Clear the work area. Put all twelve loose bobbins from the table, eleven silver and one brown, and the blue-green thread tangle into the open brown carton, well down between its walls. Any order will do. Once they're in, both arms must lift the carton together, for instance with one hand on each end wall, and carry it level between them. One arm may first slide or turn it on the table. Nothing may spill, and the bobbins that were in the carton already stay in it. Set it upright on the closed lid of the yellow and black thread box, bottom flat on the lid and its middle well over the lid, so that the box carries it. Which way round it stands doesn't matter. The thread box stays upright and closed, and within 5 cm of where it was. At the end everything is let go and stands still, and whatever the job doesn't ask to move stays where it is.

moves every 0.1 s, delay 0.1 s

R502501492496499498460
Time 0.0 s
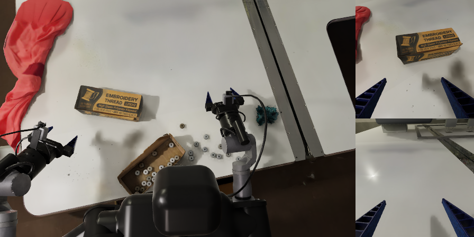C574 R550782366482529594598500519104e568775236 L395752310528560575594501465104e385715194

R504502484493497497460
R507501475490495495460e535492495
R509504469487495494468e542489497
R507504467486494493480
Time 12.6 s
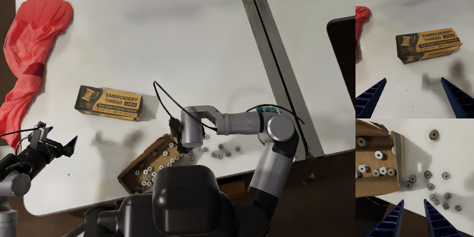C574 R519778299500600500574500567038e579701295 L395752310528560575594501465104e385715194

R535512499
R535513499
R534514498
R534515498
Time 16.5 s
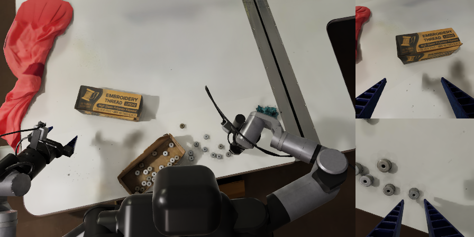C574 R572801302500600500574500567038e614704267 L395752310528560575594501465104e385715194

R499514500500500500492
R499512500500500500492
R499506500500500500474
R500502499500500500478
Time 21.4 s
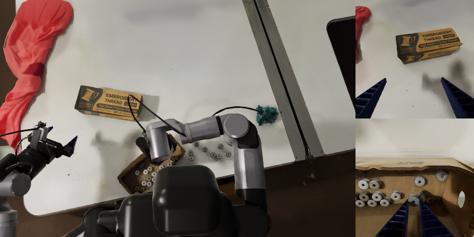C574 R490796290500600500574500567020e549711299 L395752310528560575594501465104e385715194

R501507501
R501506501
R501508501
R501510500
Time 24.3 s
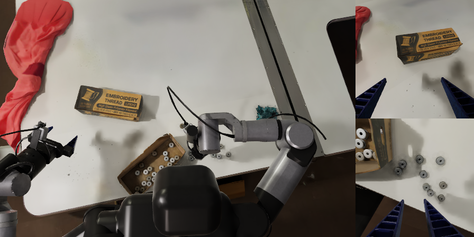C574 R534782294500600501574500567038e593701288 L395752310528560575594501465104e385715194

R531520499
R531520499
R529519498
R527517498
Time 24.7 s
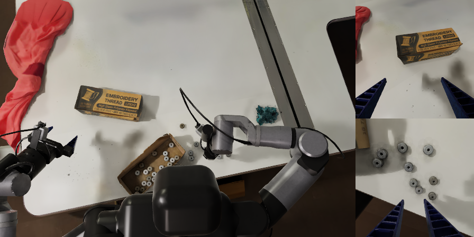C574 R545788295500600501574500567038e602702282 L395752310528560575594501465104e385715194

R524515498
R521514499
R512509499
R511508499
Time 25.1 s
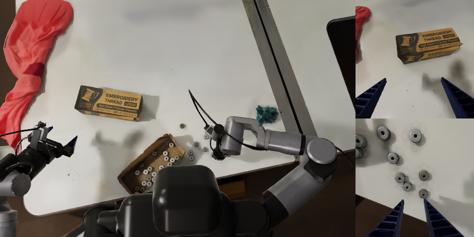C574 R553793295500600500574500567038e608703276 L395752310528560575594501465104e385715194

R512509500
R512508499
R509507499
R508507500
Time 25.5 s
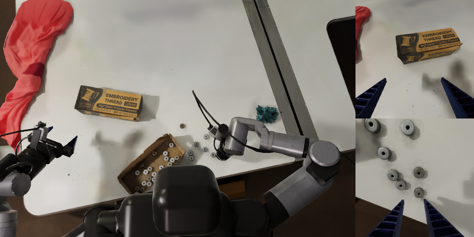C574 R557796295500600500574500567038e610703273 L395752310528560575594501465104e385715194

R508507500
R506505500
R505506499
R504507500
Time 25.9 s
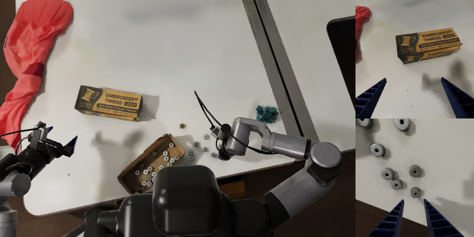C574 R559798295500600500574500567038e611703272 L395752310528560575594501465104e385715194

R505508499
R503506500
R502503499
R501502500
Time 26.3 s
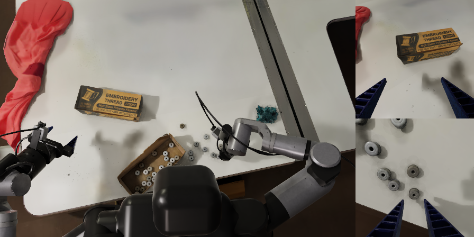C574 R560800295500600500574500567038e611704272 L395752310528560575594501465104e385715194

hold
hold
R501501499
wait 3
R501507500
R500513500
R500514499500500500492
R500512499500501500492
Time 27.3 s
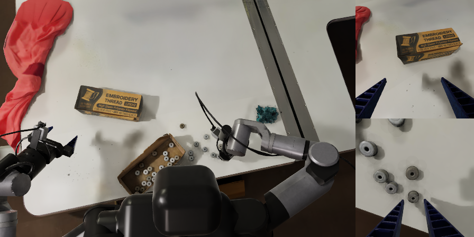C574 R561804295500600501574500567035e611706272 L395752310528560575594501465104e385715194

R500507499499501500474
R500502500499500500478
R500499500500500500489
R499497500500500500490
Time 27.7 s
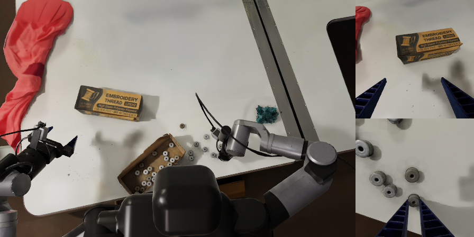C574 R561805295500600500574500567021e611706273 L395752310528560575594501465104e385715194

R499488500500500500490
R500479501
R499485503
R499495503
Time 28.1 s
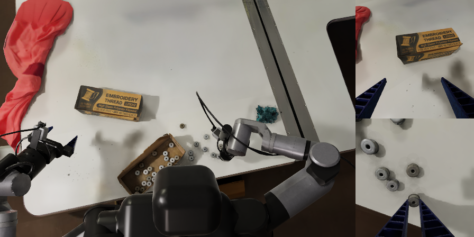C574 R561800295500600500575500567021e611704272 L395752310528560575594501465104e385715194

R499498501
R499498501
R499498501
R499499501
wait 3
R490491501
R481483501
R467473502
